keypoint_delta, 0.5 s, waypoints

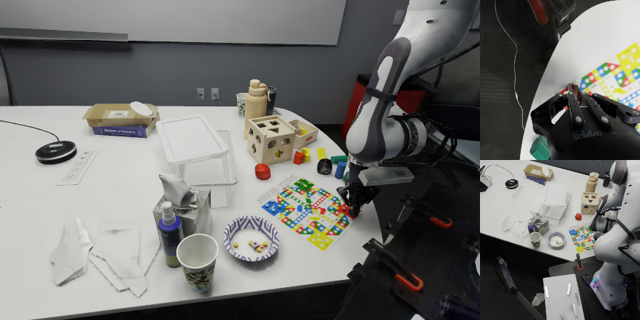R 371 568 578, 4 98 -18, -98 0 -17, 10. Camera 590, 2 56 83, 100 -4 0

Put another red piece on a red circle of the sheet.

R501501500520500503479500495
